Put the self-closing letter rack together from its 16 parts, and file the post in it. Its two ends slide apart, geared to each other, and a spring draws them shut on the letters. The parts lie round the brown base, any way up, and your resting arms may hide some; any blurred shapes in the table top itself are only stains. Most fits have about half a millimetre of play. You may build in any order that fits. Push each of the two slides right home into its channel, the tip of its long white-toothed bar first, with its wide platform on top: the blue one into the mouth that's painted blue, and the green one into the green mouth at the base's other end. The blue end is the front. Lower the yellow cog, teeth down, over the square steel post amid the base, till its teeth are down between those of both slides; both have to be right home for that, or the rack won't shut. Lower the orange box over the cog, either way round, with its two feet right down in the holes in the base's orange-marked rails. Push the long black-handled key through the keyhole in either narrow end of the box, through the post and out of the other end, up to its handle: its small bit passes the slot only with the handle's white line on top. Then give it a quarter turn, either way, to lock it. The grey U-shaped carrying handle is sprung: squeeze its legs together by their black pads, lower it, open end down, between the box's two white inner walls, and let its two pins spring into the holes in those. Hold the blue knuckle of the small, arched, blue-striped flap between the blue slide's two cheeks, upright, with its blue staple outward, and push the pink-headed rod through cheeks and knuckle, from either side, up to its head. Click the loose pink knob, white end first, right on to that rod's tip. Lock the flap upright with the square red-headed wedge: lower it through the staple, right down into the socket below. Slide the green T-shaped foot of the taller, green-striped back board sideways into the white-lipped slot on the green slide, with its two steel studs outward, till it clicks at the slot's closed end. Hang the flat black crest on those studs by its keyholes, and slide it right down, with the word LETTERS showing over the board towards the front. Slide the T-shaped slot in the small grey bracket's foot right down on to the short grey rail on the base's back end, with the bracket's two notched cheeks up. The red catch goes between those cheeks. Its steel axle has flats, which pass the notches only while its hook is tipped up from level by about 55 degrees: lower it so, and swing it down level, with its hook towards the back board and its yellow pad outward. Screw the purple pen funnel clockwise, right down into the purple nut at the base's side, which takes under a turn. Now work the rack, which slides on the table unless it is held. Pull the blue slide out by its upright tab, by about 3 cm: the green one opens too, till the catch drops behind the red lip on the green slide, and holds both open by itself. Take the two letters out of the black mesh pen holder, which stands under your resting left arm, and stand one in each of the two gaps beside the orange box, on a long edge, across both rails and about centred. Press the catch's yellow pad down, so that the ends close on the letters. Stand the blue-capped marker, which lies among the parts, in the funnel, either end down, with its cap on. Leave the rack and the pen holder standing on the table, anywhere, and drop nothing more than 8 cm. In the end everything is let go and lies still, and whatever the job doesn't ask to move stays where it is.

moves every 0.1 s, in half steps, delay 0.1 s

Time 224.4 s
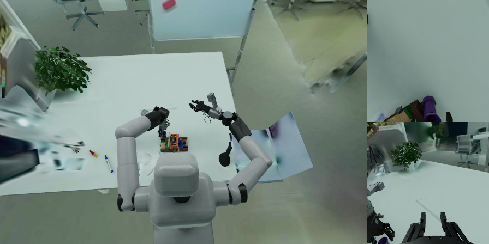C559 R514773450417515555556516581026e603754341 L467822419500600501542499591057e436714359

L500502500499460498500
L501502497499462498500
L499502498499462498500
L500502500499462498500
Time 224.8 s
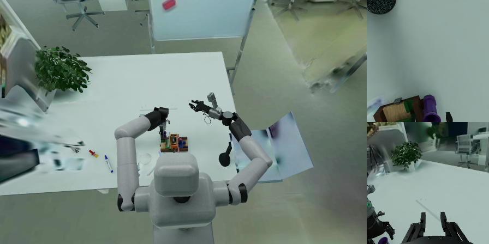C559 R514773450417515555556516581026e603754341 L467822419500600502517498598057e435716359

L500502500499462498500
L500502500500460500500e487522498
L500502500500460500500e485524499
L506504498499462496500
